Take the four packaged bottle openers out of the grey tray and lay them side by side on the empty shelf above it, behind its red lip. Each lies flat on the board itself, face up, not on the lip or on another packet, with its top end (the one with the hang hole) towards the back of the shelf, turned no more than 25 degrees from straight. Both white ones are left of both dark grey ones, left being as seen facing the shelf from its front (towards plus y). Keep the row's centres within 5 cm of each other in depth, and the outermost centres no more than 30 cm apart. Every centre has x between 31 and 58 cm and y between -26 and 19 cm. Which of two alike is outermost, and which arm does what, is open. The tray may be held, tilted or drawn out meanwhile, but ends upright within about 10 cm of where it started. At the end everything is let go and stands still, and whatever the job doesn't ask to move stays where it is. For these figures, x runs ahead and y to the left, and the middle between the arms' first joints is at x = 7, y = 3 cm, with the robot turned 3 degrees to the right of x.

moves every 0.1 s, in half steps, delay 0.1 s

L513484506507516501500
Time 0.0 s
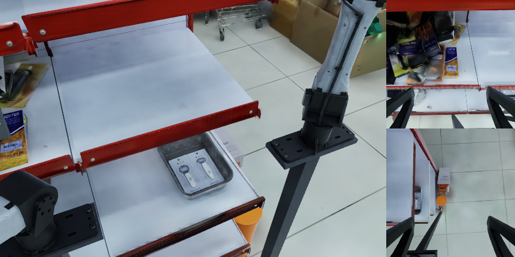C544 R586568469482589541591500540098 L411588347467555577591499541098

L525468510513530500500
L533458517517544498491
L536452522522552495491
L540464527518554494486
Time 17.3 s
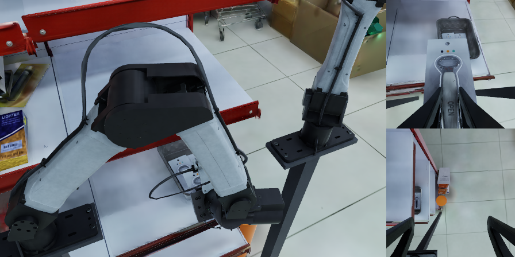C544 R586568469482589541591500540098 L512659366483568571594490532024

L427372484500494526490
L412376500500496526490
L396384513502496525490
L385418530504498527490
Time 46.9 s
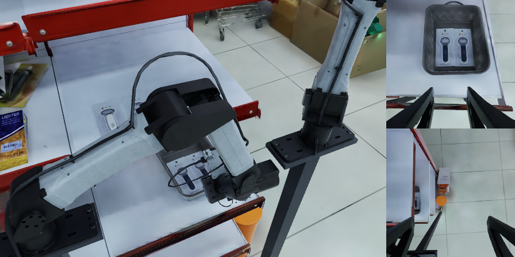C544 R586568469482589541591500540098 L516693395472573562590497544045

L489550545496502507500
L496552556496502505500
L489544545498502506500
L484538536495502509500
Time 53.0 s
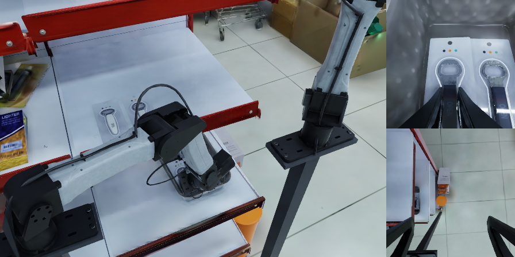C544 R586568469482589541591500540098 L498724424467571563589501546022

L508486506501500498490
L519474515504500495490
L522442508503500497490
L526410500500500500490
L535378485
L556354482505500494490
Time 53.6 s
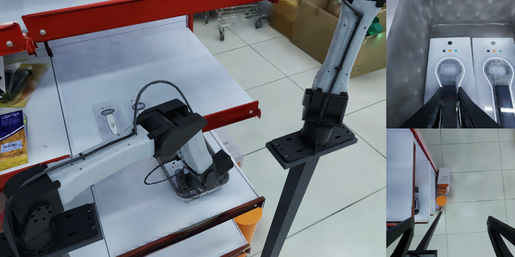C544 R586568469482589541591500540098 L494720421463572559588508546022

L562380494509500489490
L554416500509500489490
L532454508509498492490
L513472503505498497490
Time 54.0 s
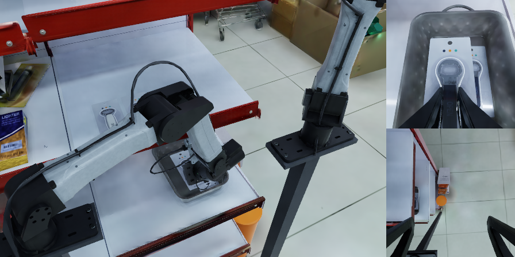C544 R586568469482589541591500540098 L502708419467572561589504545022

L512472507505498497490
L515472507507498495490
L515472510507498495490
L517472511507500495490
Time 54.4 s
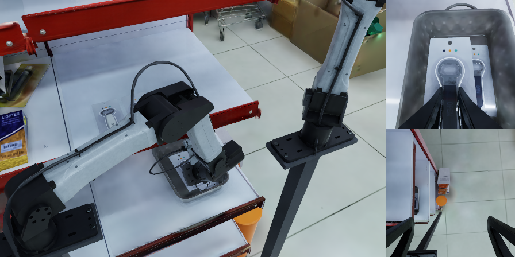C544 R586568469482589541591500540098 L501708419466572560589504546022

L515474513507500495490
L511482512
L503492505
hold
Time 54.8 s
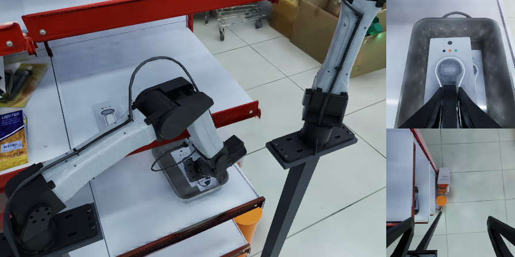C544 R586568469482589541591500540098 L503705420467571562589501546022

L498504499
hold
hold
hold
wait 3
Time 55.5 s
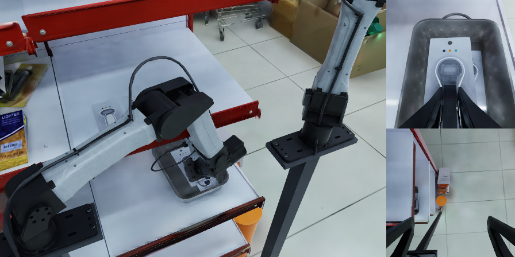C544 R586568469482589541591500540098 L502705419467571562589501546022

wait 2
L504490473
L509478445
L513466421
L519462443
L523456449503500497490
L519454446
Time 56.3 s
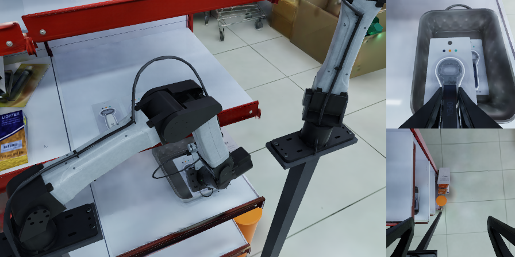C544 R586568469482589541591500540098 L507701408469571563590501543022

L510454428500498500490
L507466441
L511464439500500500490
L510462438500500500490
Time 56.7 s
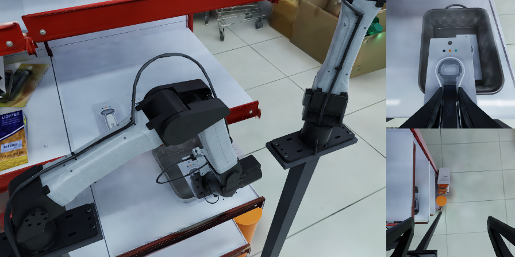C544 R586568469482589541591500540098 L510696399471571564591500541022

L508454427
L509462445
L516448430499502502490
L512434416499502504490
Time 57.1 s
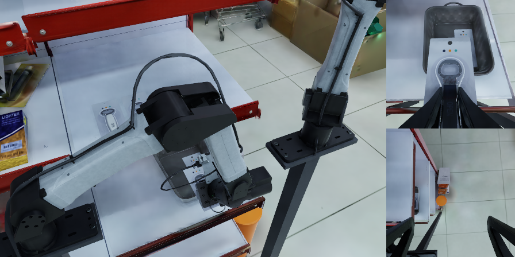C544 R586568469482589541591500540098 L514690388473571565592499539022

L512408406499504504490
L519388404499506504490
L510372425499504504490
L494364444499500507490
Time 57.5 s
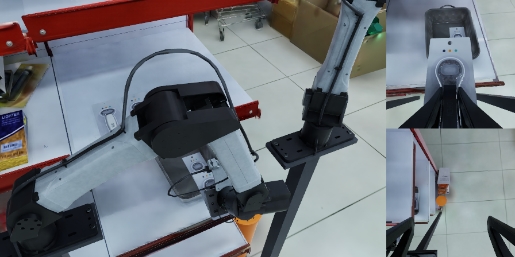C544 R586568469482589541591500540098 L521676375479571568594496533022

L479360462498498512490
L469358475499496514490
L462358490500496516490
L463354498502496517490
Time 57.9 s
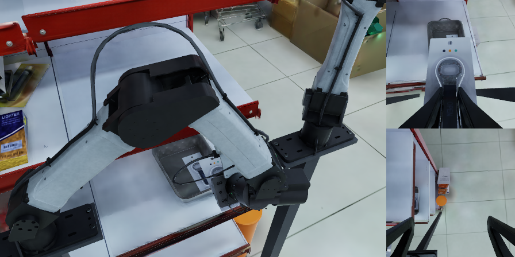C544 R586568469482589541591500540098 L522654371479570568594496533022

L455364523503496515490
L446372544504494514490
L434410562503494515490
L428442578503494515490
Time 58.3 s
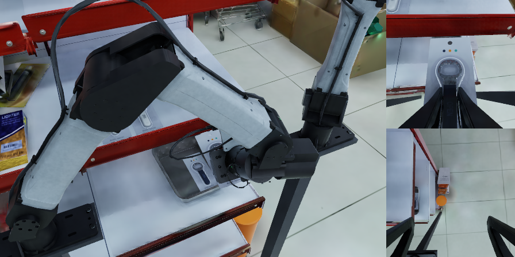C544 R586568469482589541591500540098 L519634376478568570593494535022

L426468581502496517490
L446486554500500516490
L457490555500502510490
L462490562501502506490
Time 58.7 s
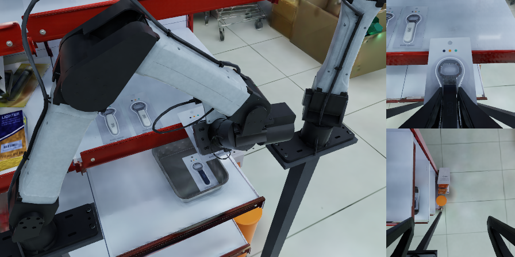C544 R586568469482589541591500540098 L510631387472566569592499539022

L455490574
L462488562502498504490
L465490562
L466492563
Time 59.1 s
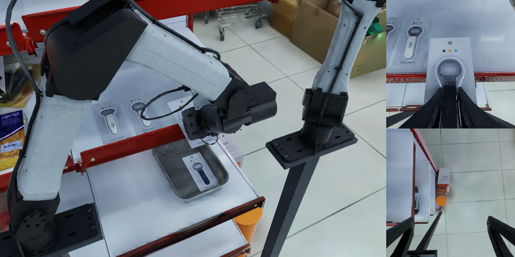C544 R586568469482589541591500540098 L503631397469566569591500540022

L459496575
L464492563
L468494564500502500490
L471496564
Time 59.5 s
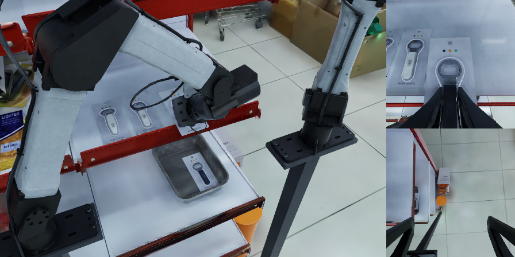C544 R586568469482589541591500540098 L497631407467565569591502541022

L466500573498502499490
L470500558
L477510553495502496490
L486518545494506495490
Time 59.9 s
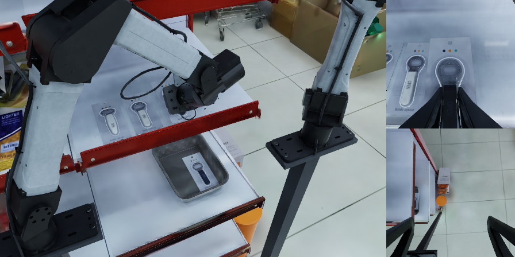C544 R586568469482589541591500540098 L491631417465564569590502543022

L490524544492506494490
L492526532491504495490
L495538519490504497490
L502546510488506495490
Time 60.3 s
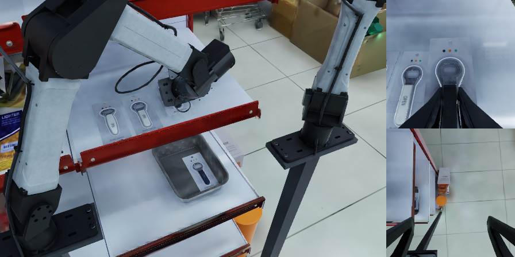C544 R586568469482589541591500540098 L489631422467565569591501542022

L505552507488506495490
L499552504488504495490
L497552503488502498490
L496550502488502498490
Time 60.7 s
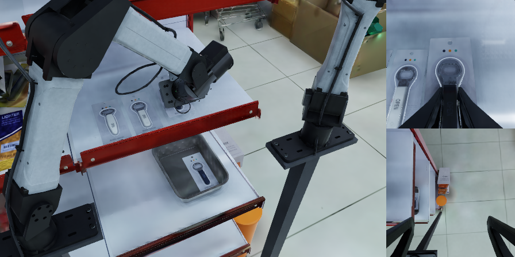C544 R586568469482589541591500540098 L490634423469566568591500541022

L496548502488502498490
L495546503490502497490
L496542502490500497490
L496538499490502497490
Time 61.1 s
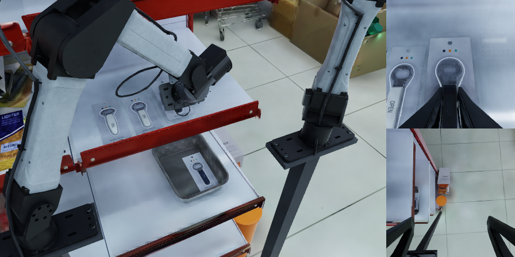C544 R586568469482589541591500540098 L489637424470567567591501541022

L497534497491502498490
L497530497491502498490
L496528499491500498490
L496528499491500498490
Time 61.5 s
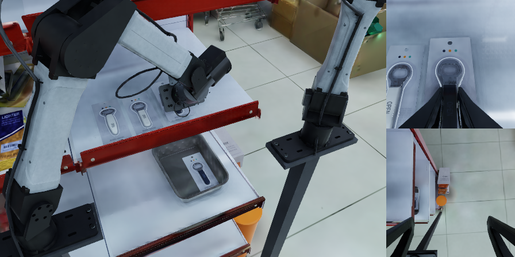C544 R586568469482589541591500540098 L489639424470569566591501541022

L496524499493500499490
L498516499
L501506498
hold
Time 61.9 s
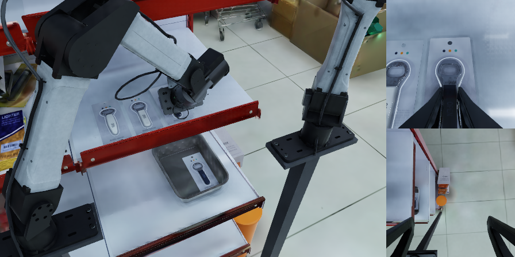C544 R586568469482589541591500540098 L489641424470570565591501541022

hold
hold
L500500500500500500525
L500500500500500500525
